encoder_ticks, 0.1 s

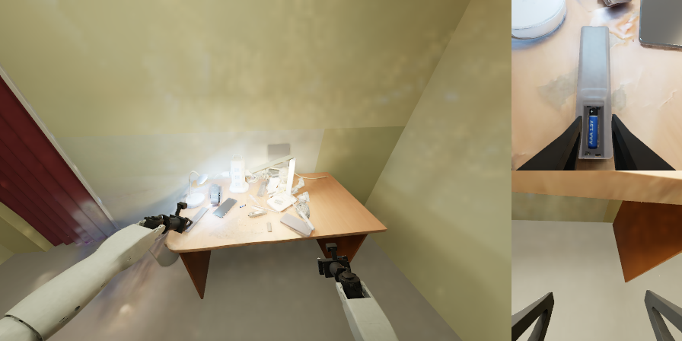R joints 13 -8 -1 104 1 -40 -1, 544 -296 -63, 78 -11 -62, 0 -99 17, 89. L joints 23 60 -35 -83 55 32 12, 682 439 43, 67 -25 -70, -35 -94 1, 29. Torso joints -367. Base. Camera 150 62 686, 86 1 -51, 1 -100 0
2195,1952,2034,3228,2058,1592,2038,89,2310,2728,1648,1108,2674,2416,2181,29,-367,0,0,2048

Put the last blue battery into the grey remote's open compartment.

2195,1952,2034,3228,2058,1592,2038,89,2329,2729,1645,1100,2662,2409,2213,28,-367,0,0,2048
